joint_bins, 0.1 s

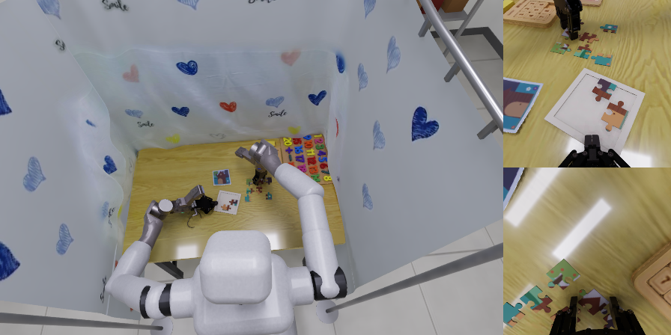R joints 85 3 -126 -35 83 59 30, 556 -109 13, 2 1 -100, 67 -74 0, 40. L joints -23 42 40 -79 -20 5 -53, 454 113 13, 22 -81 -54, -97 -26 -1, 0. Camera -107 -37 1302, 50 -3 -87, -9 -100 -2

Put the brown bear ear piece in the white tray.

128 127 127 130 128 129 131 120 128 128 128 128 128 128 128 0
